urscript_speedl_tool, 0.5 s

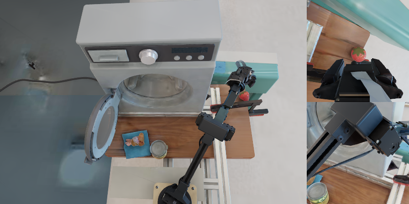R 291 820 424, 25 96 13, 87 -28 39, 48. Camera 923, -8 91 41, 100 9 0

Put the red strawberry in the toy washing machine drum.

speedl(in_tool([0.000, -0.011, 0.078, 0.00, 0.00, 0.00]), a=5)
rq_move(2)
